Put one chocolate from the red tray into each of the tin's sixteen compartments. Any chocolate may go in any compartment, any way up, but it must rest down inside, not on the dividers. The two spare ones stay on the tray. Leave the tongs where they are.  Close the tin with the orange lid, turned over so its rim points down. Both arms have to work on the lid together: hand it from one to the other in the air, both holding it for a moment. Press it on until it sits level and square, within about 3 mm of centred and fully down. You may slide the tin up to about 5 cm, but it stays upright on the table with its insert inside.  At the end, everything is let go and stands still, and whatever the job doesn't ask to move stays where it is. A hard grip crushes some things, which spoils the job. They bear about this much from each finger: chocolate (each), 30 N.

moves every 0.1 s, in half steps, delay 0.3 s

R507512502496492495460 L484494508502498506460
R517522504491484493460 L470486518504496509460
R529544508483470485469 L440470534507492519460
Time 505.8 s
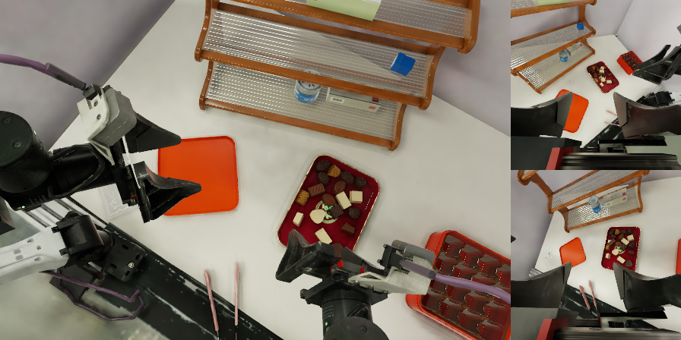C574 R527626259508543590589538474086 L475616284591524535541475412087

R541558512477458479500 L421448539513494523471
R539574513471444475500 L405436543515496528475
R535582514468432472500 L399446539516500535487
R530584510468426472500 L409464526510506537500
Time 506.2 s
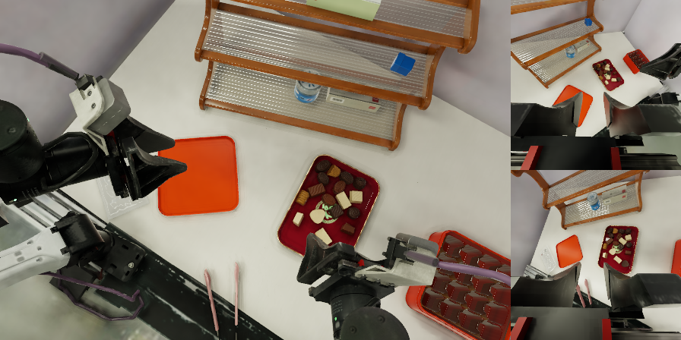C574 R531630260504547588591534477046 L470615288586529541548477415039

R529582508468422472500 L424476514507512534500
R527572509470422473500 L448486499502518527500
R531560514475422473500 L464488490503518520500
R536548520477422474500 L486490482502518512500
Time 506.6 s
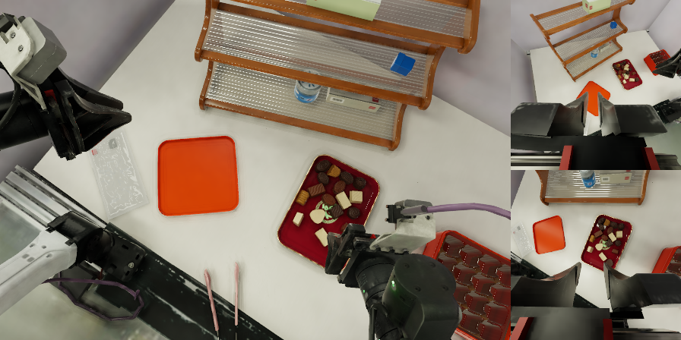C574 R541644263493564577598520493046 L453605299575537554561491421021

R540548521479422474500 L498492479505516507500
R536546516480430476500 L505490481503514503500
R532544511481436479500 L506486487504510499500
R523528504487448483500 L506484489504508499500
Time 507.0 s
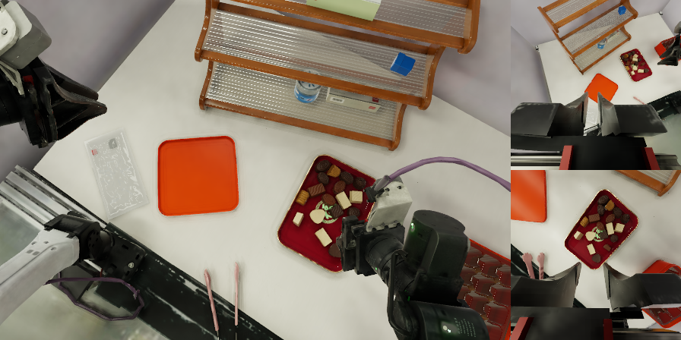C574 R547657264479579557597510522046 L446604301572546552560498420021

R520514507491460488500 L507482491503508497500
R512498504498474494500 L506484493503508497500
R505488507502484499500 L503492497
R502484506503490501500
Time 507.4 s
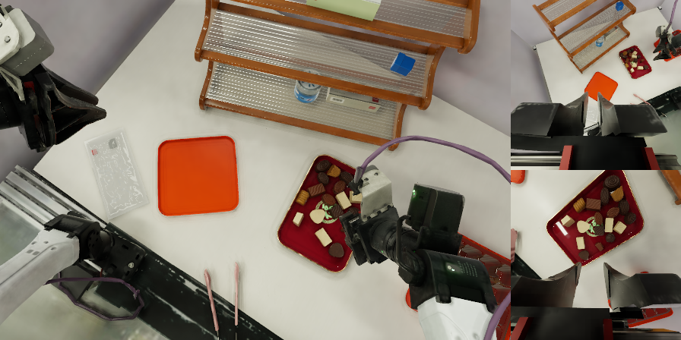C574 R553666266474588540589505546046 L446604300573546551558499418021

R498484507503494503500
R499484509503496503500
R499484509504498505500
R499486509
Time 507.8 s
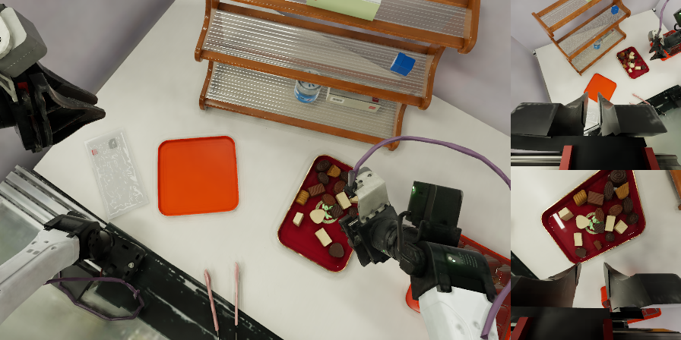C574 R554668266474589537585503553046 L447602299575545548555499416021

R498492505
hold
hold
hold
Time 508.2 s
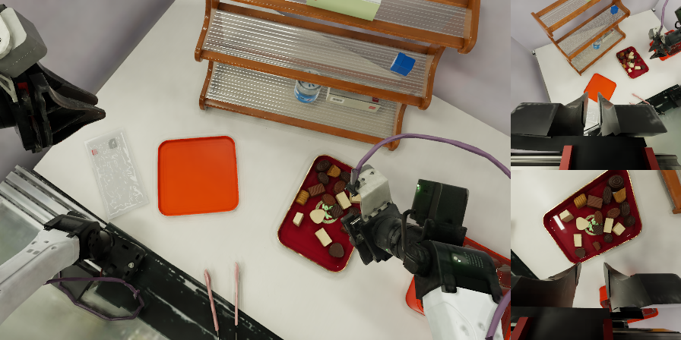C574 R554666267473588538584503554046 L447602299575545548555499416021

hold
hold
R493504503499508498482
R485508506497518499482
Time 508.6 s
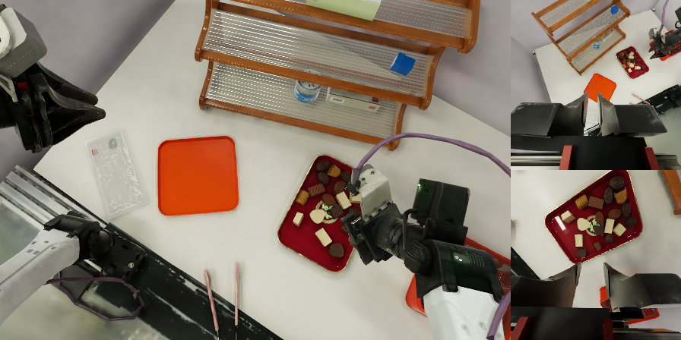C574 R554666267471588538584504554046 L447602299575545548555499416021

R471514513495534498486
R460522520495550498500
R452530521492562497500
R452540521492572497500
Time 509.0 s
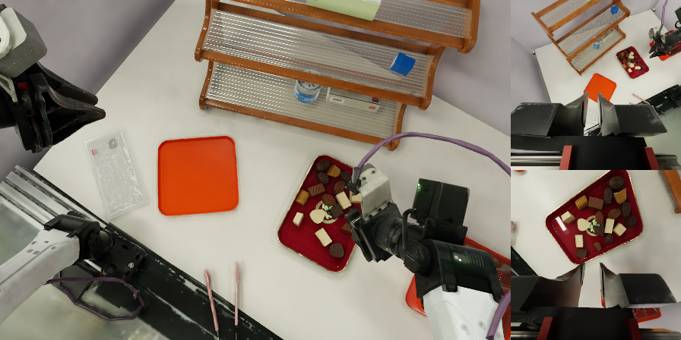C574 R553666267472588538586505552028 L447602299575545548555499416021

R458546518490580495500
R459548520490584495500
R460546520492586495500
R461540521493586494500
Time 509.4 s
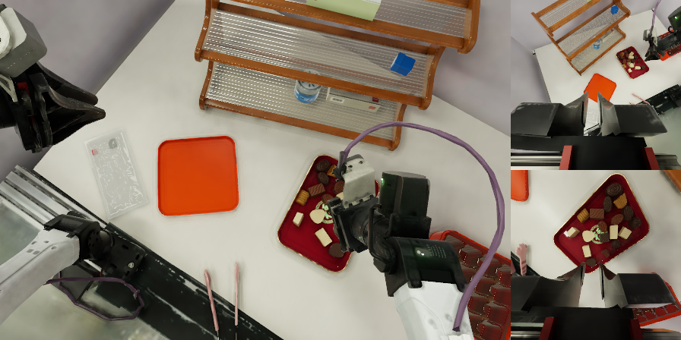C574 R544667270481589540595506532028 L447602299575545548555499416021

R461532526495586493500
R462524534499588492500
R468516534501582491500
R473514523500574489500
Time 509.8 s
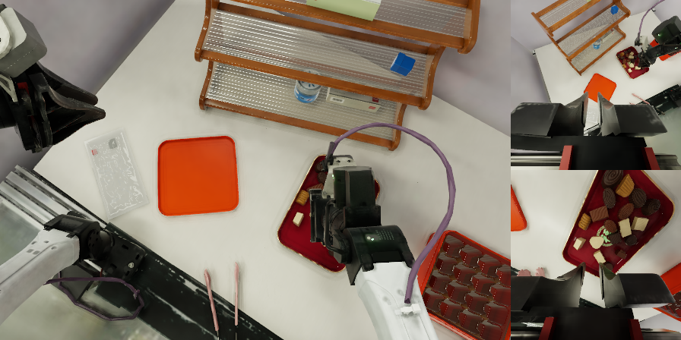C574 R536675271494593536600507499028 L447602299575545548555499416021

R485512512498560490500
R494508507500550489500
R503504501501536491500
R508500499503524490500
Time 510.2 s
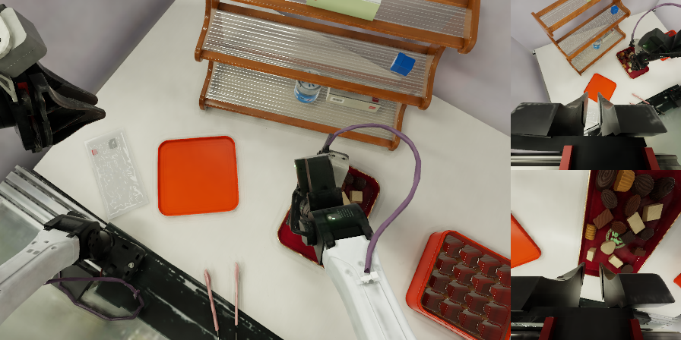C574 R528678276506594534595505468028 L447602299575545548555499416021

R511498500503516490500
R511498500504510488500
R509498501502508489500
R509498501504506488500
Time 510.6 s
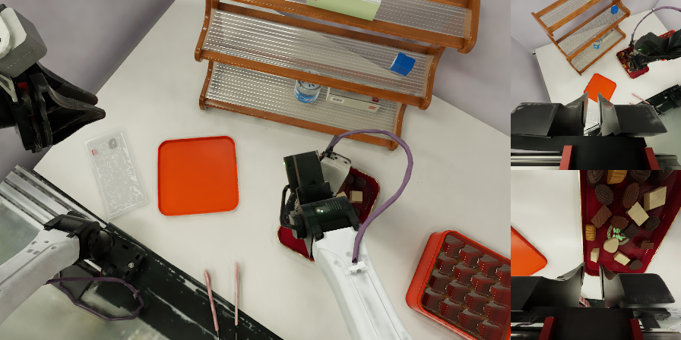C574 R526679276511594531589505454028 L447602299575545548555499416021

R507498502503506490500
R507500502502504493500
R507500502
R504500500
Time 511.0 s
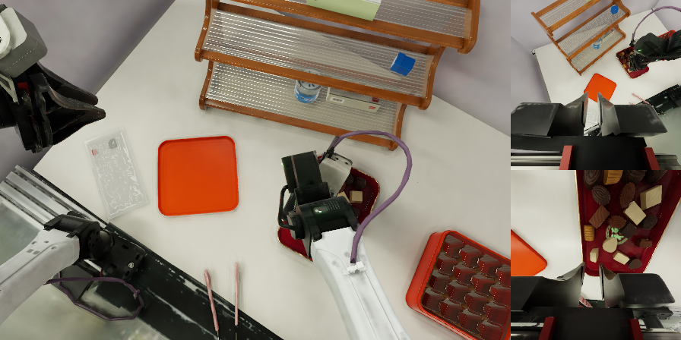C574 R527679276514594531588503452028 L447603299575545548555499416021

hold
hold
hold
hold
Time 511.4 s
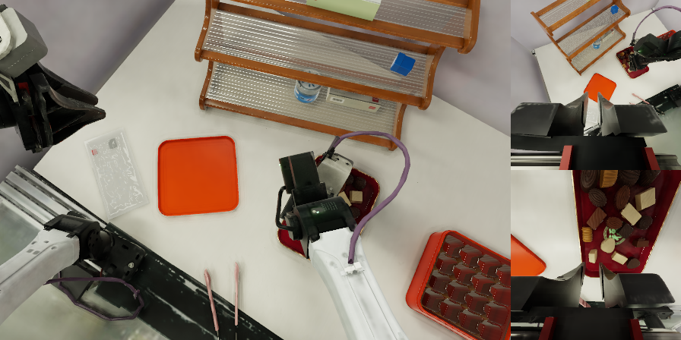C574 R528679276517593532587501451028 L447603299575545548555499416021

R498508507503498501500
R497516514507498502500
R498524511505498502500
R500532506
R503536497
R505542490
R504540488
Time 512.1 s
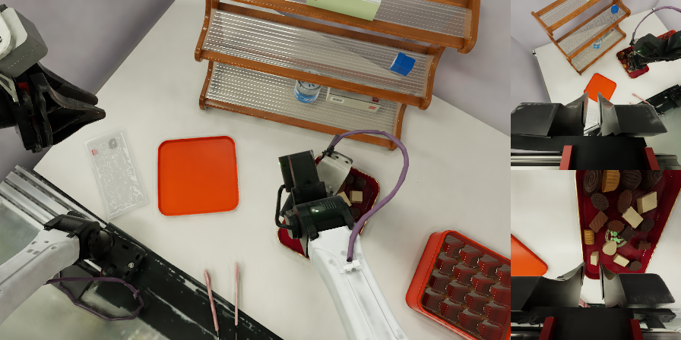C574 R527680278517593534587502451028 L447603299575545548555499416021

R505536490496498501500
R505532490
R505530490
R503528486496498500500
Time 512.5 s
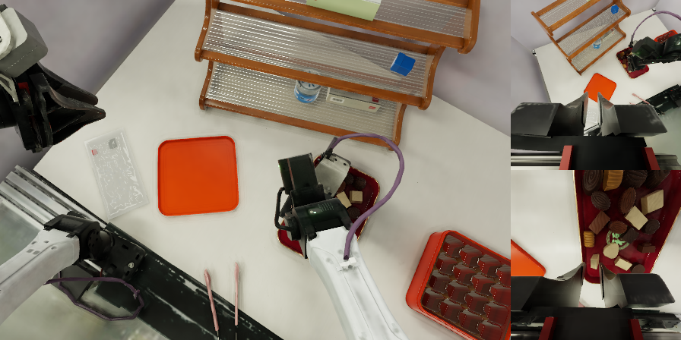C574 R527683278517592534587502451028 L447603299575545548555499416021

R502528484
R503524486
R505522485
R506520487
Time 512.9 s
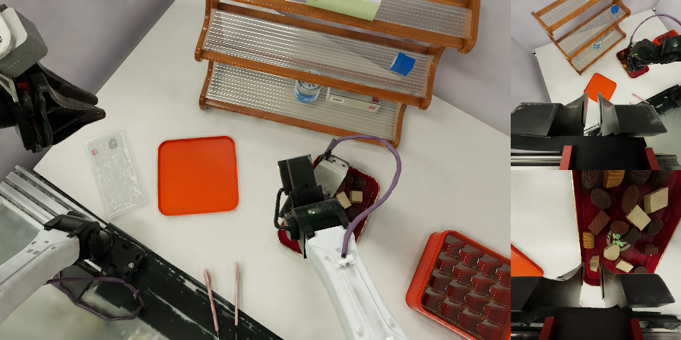C574 R527685278517593534587502451028 L447603299575545548555499416021

R506518487
R504518488
R504514488
R500508496
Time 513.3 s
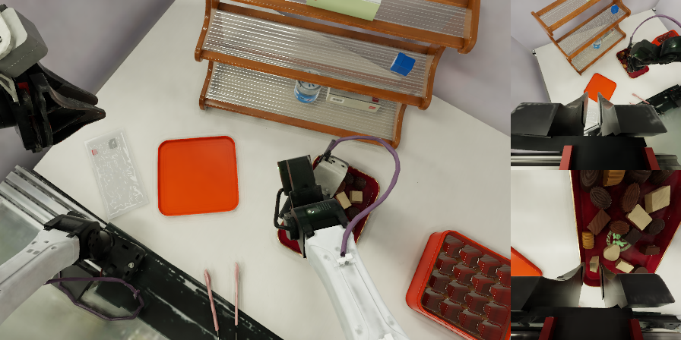C574 R527686278517593533587502451028 L447603299575545548555499416021

hold
hold
hold
hold
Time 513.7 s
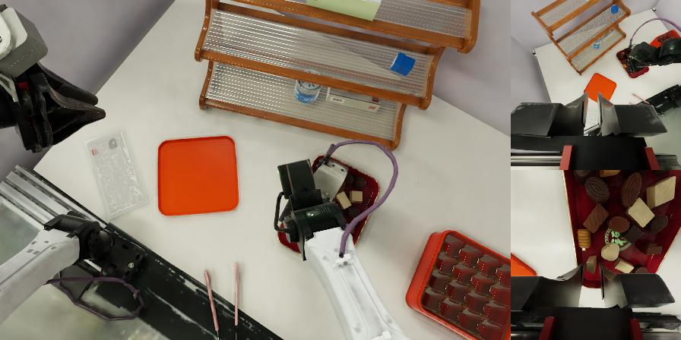C574 R528688276517593532587501451028 L447603299575545548555499416021

hold
R499500498498500501494
R499500498498500501494
R499500498498500501488
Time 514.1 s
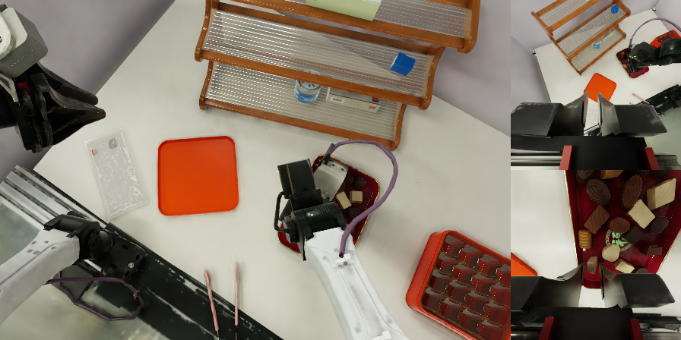C574 R528688276517593533587501451028 L447603299575545548555499416021

R499500498498500501488
R499500498498500501489
R499500498498500501491
R499500498498500501494
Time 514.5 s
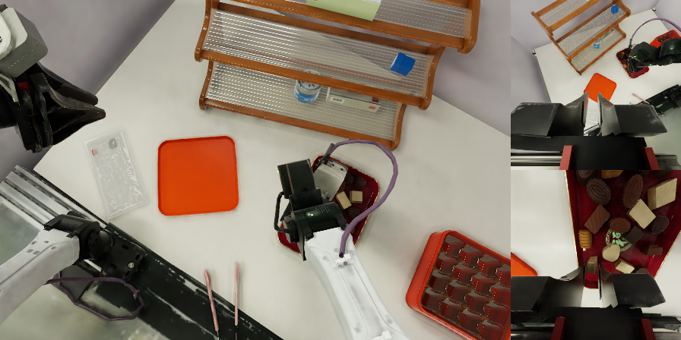C574 R527688276517593533587501451019 L447603299575545548555499416021

R499500498498500501494
R499476498498500501504
R499452498
R517414494
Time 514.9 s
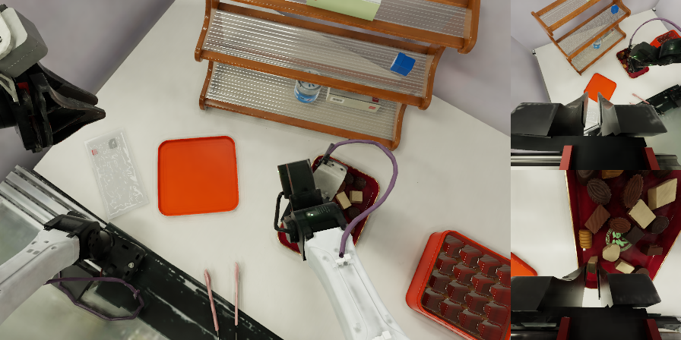C574 R527688276517593533587501451017 L447603299575545548555499416020

R535378495503500501504
R582376485506502500500
R625382475511502500500
R655406462508502499500
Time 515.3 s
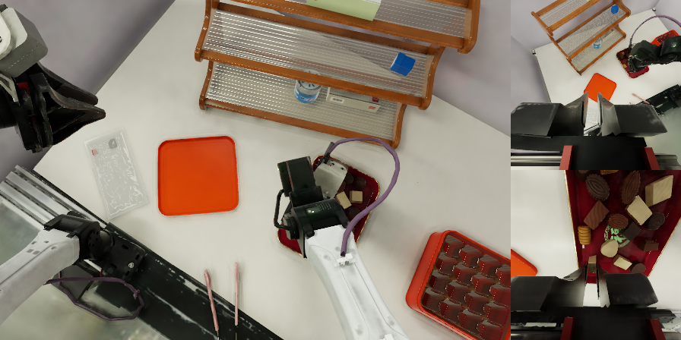C574 R528685275517594529588499452014 L447603299575545548555499416020

R662432453
R656454444
R650464444499492498500
R649466447501490497500
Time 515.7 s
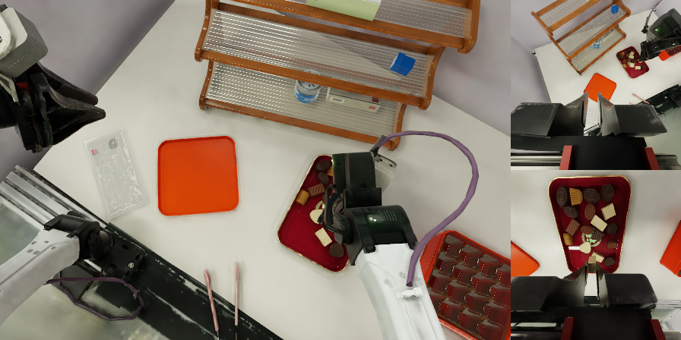C574 R546669273517593532585502448014 L447603299575545548555499416020

R648464449504490499500
R648466451504488499500
R649464458506488498500
R652462467509488496500
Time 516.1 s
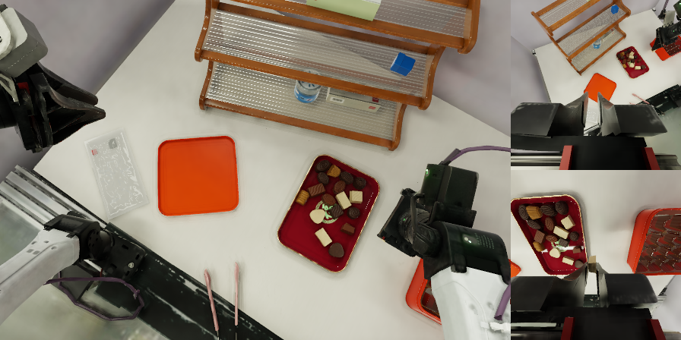C574 R571665265517594529584501445014 L447603299575545548555499416020

R655470474509488495500
R656482470505488496500
R655486468503488497500
R655484468506488498500
